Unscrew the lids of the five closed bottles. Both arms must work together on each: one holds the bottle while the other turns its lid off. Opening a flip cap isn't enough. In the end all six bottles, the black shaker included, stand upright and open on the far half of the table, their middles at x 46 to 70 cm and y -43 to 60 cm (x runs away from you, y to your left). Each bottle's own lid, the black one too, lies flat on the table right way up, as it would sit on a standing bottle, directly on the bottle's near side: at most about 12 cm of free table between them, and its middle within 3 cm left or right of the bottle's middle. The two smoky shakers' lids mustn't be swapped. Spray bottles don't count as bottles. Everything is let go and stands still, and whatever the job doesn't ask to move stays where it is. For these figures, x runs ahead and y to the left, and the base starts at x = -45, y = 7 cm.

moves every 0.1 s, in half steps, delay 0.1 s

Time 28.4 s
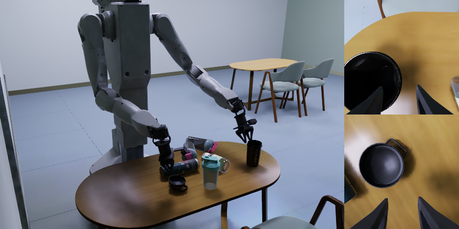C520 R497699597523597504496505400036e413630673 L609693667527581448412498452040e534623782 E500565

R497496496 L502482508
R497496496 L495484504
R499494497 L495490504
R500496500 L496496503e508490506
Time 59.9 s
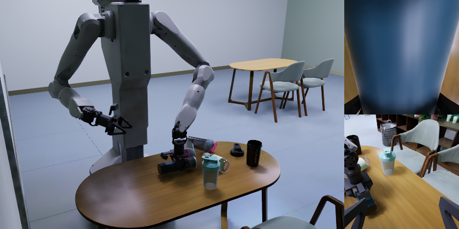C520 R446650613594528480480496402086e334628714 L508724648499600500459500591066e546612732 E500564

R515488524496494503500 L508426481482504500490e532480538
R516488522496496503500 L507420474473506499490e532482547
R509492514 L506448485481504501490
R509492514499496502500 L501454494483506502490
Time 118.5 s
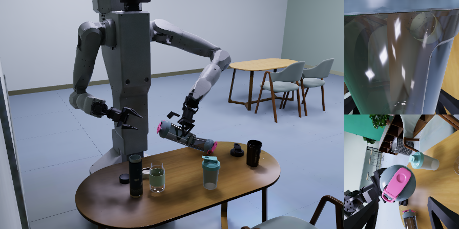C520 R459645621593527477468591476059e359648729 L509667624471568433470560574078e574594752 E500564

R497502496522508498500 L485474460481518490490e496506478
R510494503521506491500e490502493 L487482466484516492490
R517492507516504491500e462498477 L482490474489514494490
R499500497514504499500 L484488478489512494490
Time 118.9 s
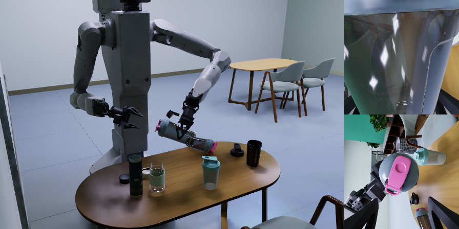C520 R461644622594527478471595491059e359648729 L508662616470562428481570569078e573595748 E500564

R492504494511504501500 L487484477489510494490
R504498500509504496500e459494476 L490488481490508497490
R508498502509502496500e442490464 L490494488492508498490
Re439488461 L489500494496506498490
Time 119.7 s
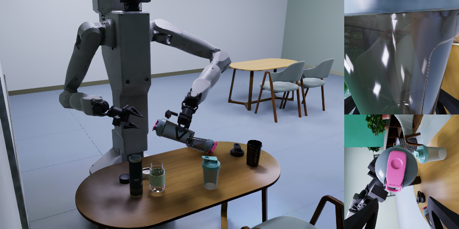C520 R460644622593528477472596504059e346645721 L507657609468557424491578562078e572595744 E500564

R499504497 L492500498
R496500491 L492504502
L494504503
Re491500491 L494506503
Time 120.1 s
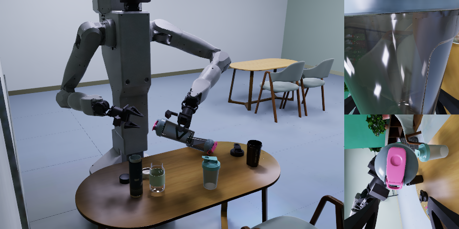C520 R460644622593528477473596506059e342644718 L506657608468556424493579561078e572594743 E500564

Re491500491 L496504503
hold
hold
L499504502
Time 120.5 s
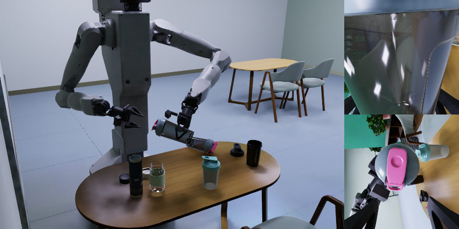C520 R461643622593528477473596506059e342643718 L506657608467556424493579561078e572594742 E500564

L499506502
L499506502
L499504502
L500504500
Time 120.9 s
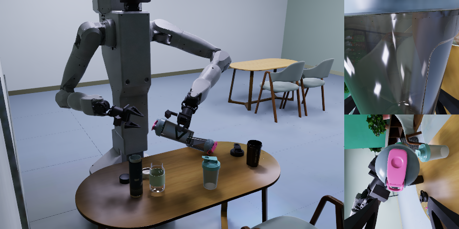C520 R461643622593528477473596506059e342644717 L506657609466556424493579561078e572594742 E500564

hold
R500504500 L500504500
L500504500
R504504497 L502504501
R509504496503500499500
R521504491508502498500 L500504500
R532504487513502498500 L498504499
R541504483513502498500e537518477 L500504500
R544502481512504495500 L502504501
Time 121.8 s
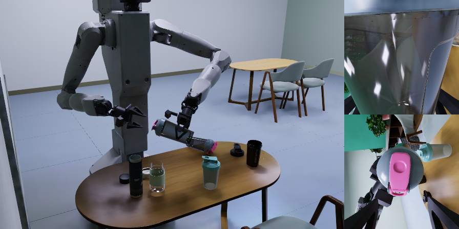C520 R465643620593528478474596511059e346645715 L506657609466556424493579561078e572594742 E500564

R543506482508502498500
R543512487507502499500
R538512489 L500504500
R532512490
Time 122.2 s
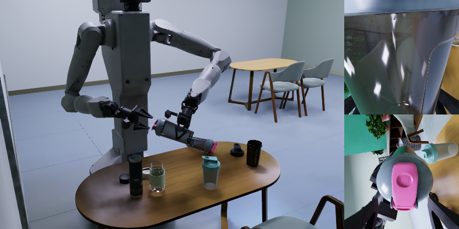C520 R473643617593528477476596517059e353648711 L506657609466556424493579561078e572594742 E500564

R523512494
R518510496
R508508498
R503506499
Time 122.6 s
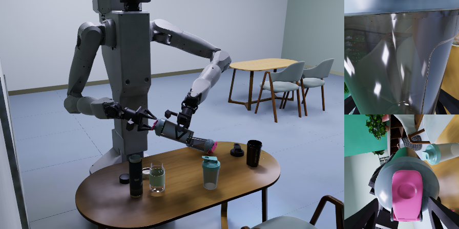C520 R478644616594527478476596518059e357649709 L506657609466556424493579561078e572594742 E500564

R502506501500500500460e510506507
R502506501500500500460e510506507
R501506503500500500460
R501504503501498498469 L496506503
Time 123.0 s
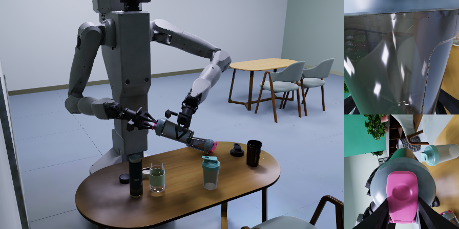C520 R478645616593528477475595517032e358649710 L506656608466555424492579561078e572594742 E500564

R499504502501498498469 L496506503
R500502500501500498469 L497504501
L499504502
L499504502
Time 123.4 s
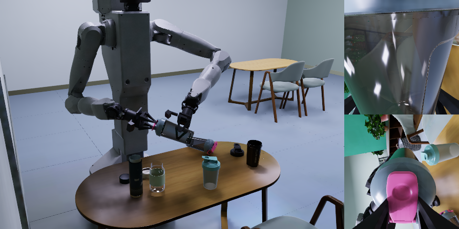C520 R478646616593528478476595518032e358649709 L506657608467556424492579561078e572594742 E500564

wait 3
L497504501
R500504500478494507490
R500504500456488510490
R499506502423478520490 L499506502
R499506502402470527490 L500506500
R498506499395470530490e409462406 L500504500
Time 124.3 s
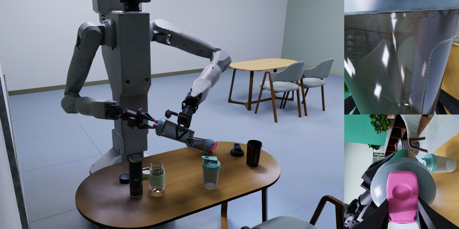C520 R478645616594526476470594483032e352647705 L506656608467556424492579561078e572593742 E500564

R496506498422478524490e429466421
R495506497417476524490e431460418 L501502498
R494508494443484517490
R493506492438484519490 L501502498
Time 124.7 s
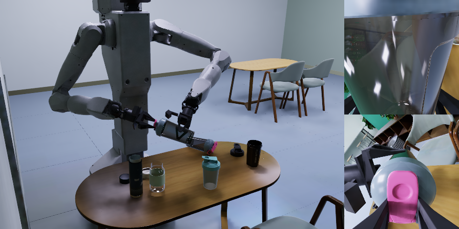C520 R478645617594526478466565432032e339641691 L506657609466556424493578562078e572593742 E500564

R498506492451490515490 L504502497
R496504491432484521490 L504504500
R495504488415480523490 L506502497
R495502488434484517490 L505504498
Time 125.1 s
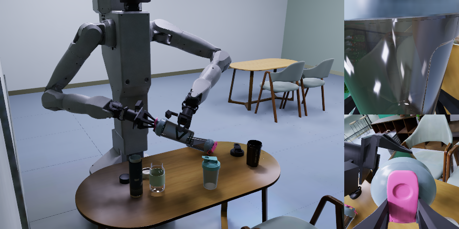C520 R479645618594527478471526408032e333635681 L506657609466556424493579561078e572594742 E500564

R492500485432484518490 L504504497
R496502486414482520490 L506504497
R493502487435486515490e482474461 L507506499
R494498481435486515490
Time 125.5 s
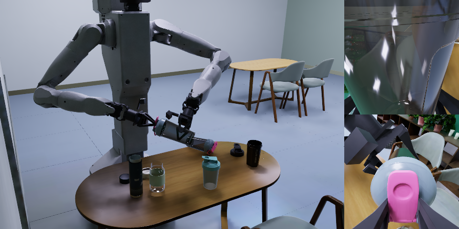C520 R479645618594527478485474405032e327627671 L507657608467556424493579561078e572593742 E500564

R497500485450490512490
R497500485454490510490 L499504502
R495498484451490510490
R492498485467496507490 L500504500
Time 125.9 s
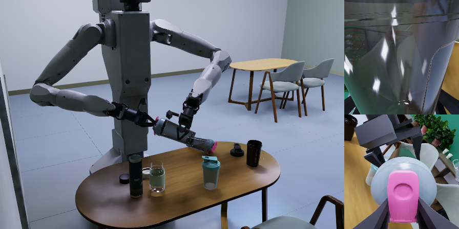C520 R479645618594526479498442419032e325623666 L508657608467556424492579561078e572593742 E500564

R490496485487502502490 L497504501
R481496490 L500504500
R472496492 L502506501
R462488491 L509504500
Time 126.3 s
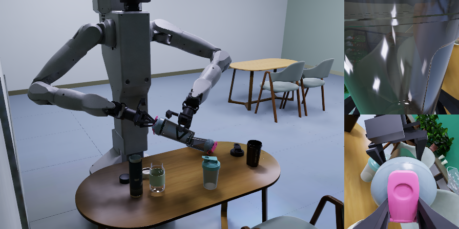C520 R477644619594527479502434425032e323620664 L506656608466555424492579561078e572593742 E500564

R457486495 L517504498
R454478498 L521500495e501506507
R457480504 L526496494e500504509
R465484511 L528496494
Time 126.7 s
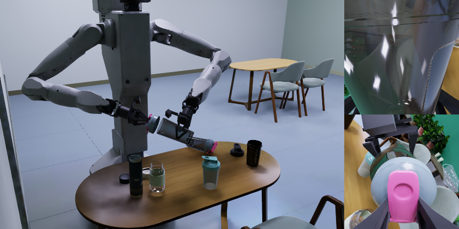C520 R469640617593527476500434425032e316614664 L506655608464555425493579561078e572594742 E500564

R471488507 L526504498
R477490506 L524502497
R480490503 L521500495
R484492500 L521498495
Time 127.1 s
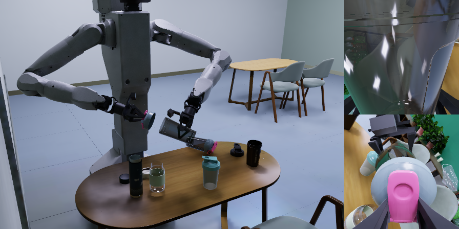C520 R464637619593527477501434425032e311608664 L508655608464556425493578562078e573593743 E500564

R486492501 L519496494
R490494502 L519498494
R490496502e490496506 L519498494
R487494502 L519500494
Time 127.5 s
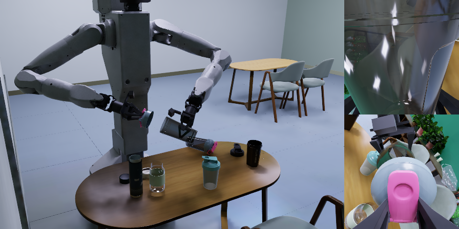C520 R462635619593527476500433425032e309605664 L510654607464556425493579562078e573593743 E500564

R489498503 L519500494
R494502503 L518500496
R496502498 L514502496
L514502496
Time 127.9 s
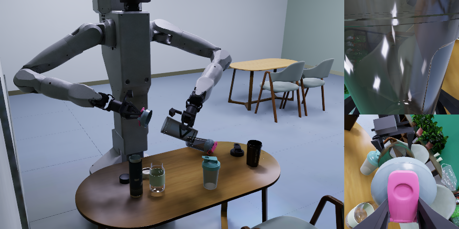C520 R461634620593527477501434425032e307604665 L511654607464556425493579562078e573592743 E500564

L511502497
L511500497
L511502497
R500504500 L508502498
R500504500 L505504498
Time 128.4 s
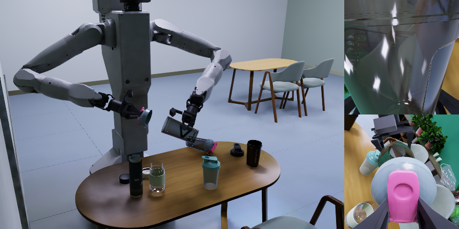C520 R460634619593527476500433425032e307604665 L512654607465556425493579561078e573592744 E500564

R499504502 L502504501
R500504500
R500504500
R500504500 L500504500
hold
hold
R500504500
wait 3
R502506501 L500510500499498502490
R503508504500500504490 L499514502499496506490
R508512506500502509490 L494532506500492518490
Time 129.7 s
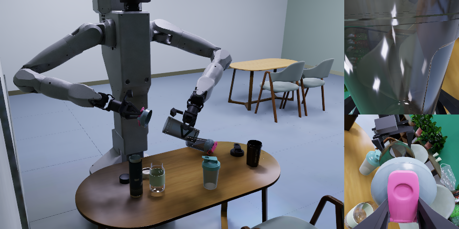C520 R460634620593527476500433425032e307604665 L513653606466555423492579560078e573593744 E500564

R511518513497502514490 L493548510500490525490
R518514514494502515490 L489570517502488530490
R519514515495500518490 L483574518500488534490
R519516515495500518490 L482574517500490538490
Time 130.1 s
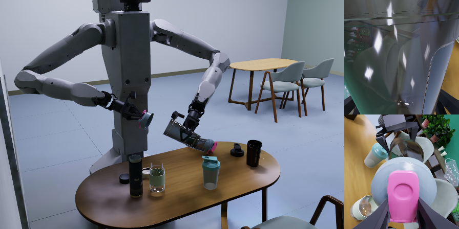C520 R462638622589537474507432427032e309606664 L513660607464547419472577557078e571598746 E500564

R520514513495502518490 L482570517500490538490
R518514512495502518490 L485570515500490538490
R519514515496500516490 L485570515502492539490
R520514513496498516490 L481570515502494539490
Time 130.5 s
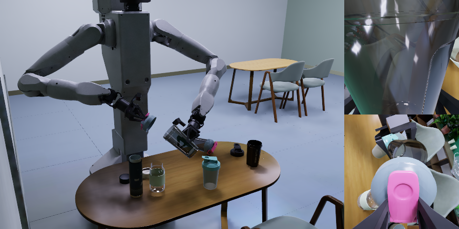C520 R465642626583548473516432428032e314610662 L511672609459535416448566553078e565607749 E500564

R520516513497498519490 L484568514502492539490e456560510
R521514511497500519490 L484566514502494539490e454560510
R521510511495500518490 L479572518503496540490
R521512511496498516490 L474578523505500541490
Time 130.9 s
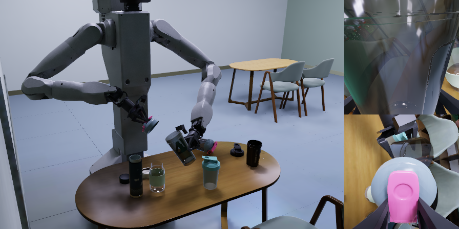C520 R468647629576560473526434429032e319613659 L511682610456523413428549550078e558617750 E500564

R521512511498498517490 L479572518503500540490
R519512510497498519490 L483566511502500539490
R522512510498498517490 L483566511503502540490
R520512509498496517490 L482562508503502538490
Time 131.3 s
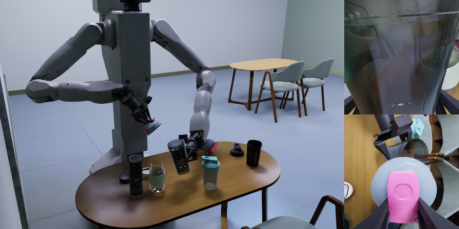C520 R471650633567569474537438431032e326616655 L508696615451512414417524551078e549625748 E500564

R520514509498496517490 L482560508504504536490
R521514507498496517490e545522483 L483554507503504529490e432550484
R521512507498498517490e548526487 L486548506502502522490e432548487
R523516512500498518490 L484544509501500514490
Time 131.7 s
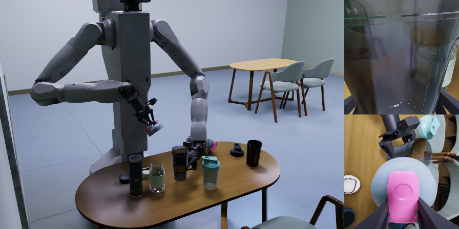C520 R474654636558578476547443433032e334618650 L508705614448502415415505552078e538633744 E500564

R521518516501496519490 L480544512502502505490
R521512507500496516490 L488528505
R523510503499496515490e549518485 L492518502
R521514507500494516490e549522492 L496506498e478516499
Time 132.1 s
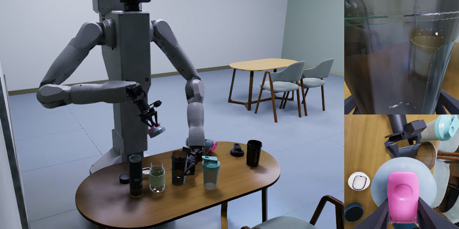C520 R476658640547585479557452434032e343620646 L506713617448502415415500552078e531637742 E500564

R524518515502494517490 L496502498e478516504
R518522521504494518490 L492508502499502502514
R523512508500494516490e552516491 L484512509502504501512
R523510503501494514490e553522499 L487510507500502500512
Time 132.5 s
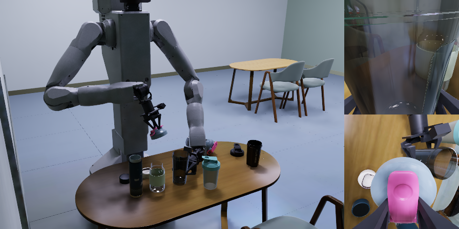C520 R479662644536592483567462436032e352622644 L507711615448500415415501552082e529638742 E500564

R524518515505494516490 L493508505
R519524524507492517490 L499504511
R523516512503494515490e553518499 L507500517e498510526
R524510506503494515490e552520505 L519490537e509508550
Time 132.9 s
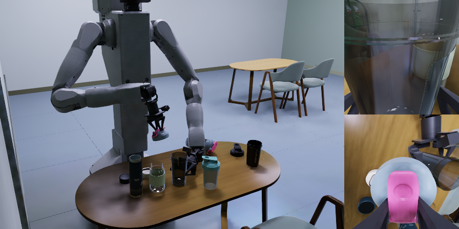C520 R482666647525596488574473438032e362625643 L506711616447500415415501553088e529638743 E500564

R523518517508492515490 L533490556
R519522524509492516490 L542492570505498498500
R519520515505494516490 L555488568508494498500
R518508505502496508490 L538490543505494498500
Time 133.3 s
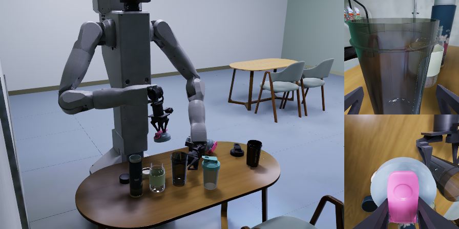C520 R485670650514599493579485441032e370627642 L511707625448500415415500552088e533637754 E500564

R518506505502494508490 L536490526508488498500e514496555
R514516512507494513490 L536488517515480497500e513494561
R516530513508494515490 L533482515517474498500
R520538513507494513490 L534494521522472496500
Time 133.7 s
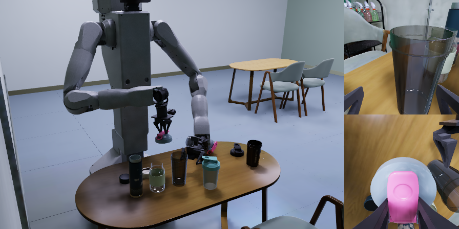C520 R488673652506600497583493444032e377626641 L520702628459507409409498541088e538634766 E500564

R512556511505494507490 L543496516520472497500
R507570508503498504490e513512509 L540488510517474498500
R502566505e508510506 L528492506513480498500
R495568504 L521490502510482498500
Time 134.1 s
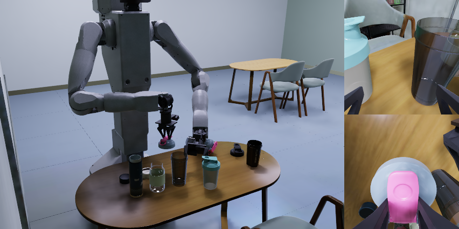C520 R491683653502600499585498447032e382628643 L529702631479522405402496521088e542631775 E500564

R502568496 L523492503513482498500
R503576504 L524492506513480498500
R497558510 L518496505508486498500
R496558512 L520496504507486499500
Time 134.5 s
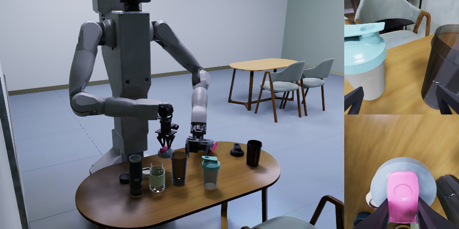C520 R490696652501600499584498446032e382631646 L533698631492529405400496507088e543629777 E500564

R500566504 L526496503510480498500
R502576505 L529490504511478497500
R496554507 L515494501507488499500
R497554510 L519494503507484499500
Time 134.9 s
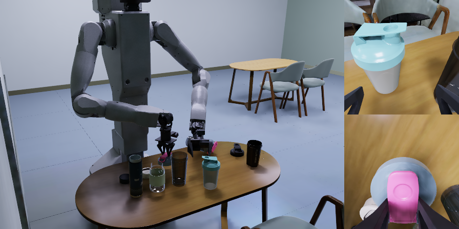C520 R490708652501600499584499446032e383634651 L538697631505535406400498494088e543629779 E500564

R502564505 L534494505513474498500
R503558506 L526492503510478498500
R497546510 L513492500505486498500e486512504
R498530508 L506500501503494499500e488512505
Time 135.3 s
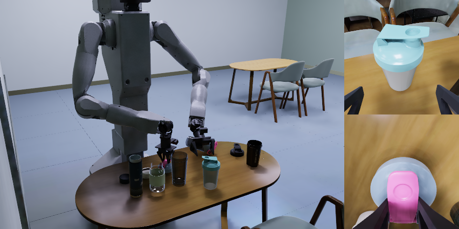C520 R490718652501600499584499446032e385636655 L544695631519540411402500479088e543629780 E500564

R502520505 L495506502
R503512506 L492508502
R504510505 L495506502
R504510505 L497506501
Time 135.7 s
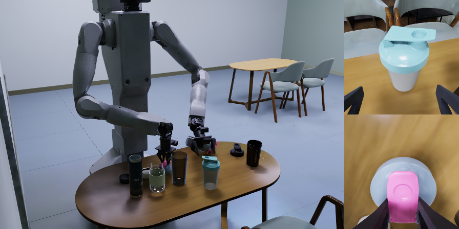C520 R490720653500600500584500446032e385637656 L545694632521541411403501477088e542630780 E500564

R504512505 L497506501
R502510505500500500525 L498504499
R503510504500500500525 L498504499
R502510505500500500522
R499504506502500501505
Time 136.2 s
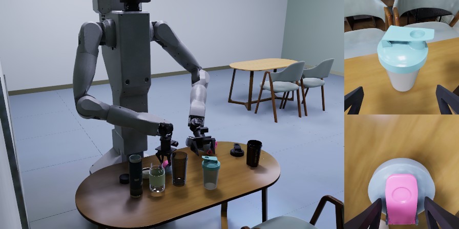C520 R490721653501600499584499446053e386637656 L545694631521541411403501477088e542630780 E500564

hold
hold
hold
hold
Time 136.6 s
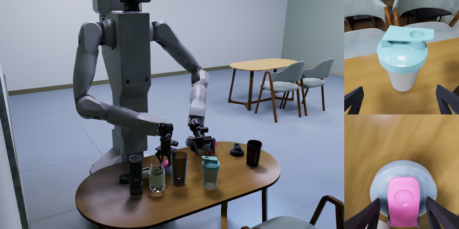C520 R490721653500600500584500446055e386637656 L545694631521541411403501477088e542630780 E500564

hold
R499496497
R499490497
R499474497 L500504500
R501464498
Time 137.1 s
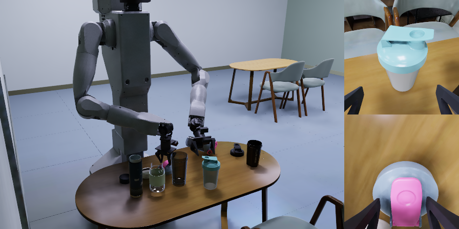C520 R489720654500600501584501446055e385637656 L545694631521541411403501477089e542630780 E500564

R502468492 L499504502
R503474490 L499504502
R499480493e494504499
R501482494e495504502 L502504501
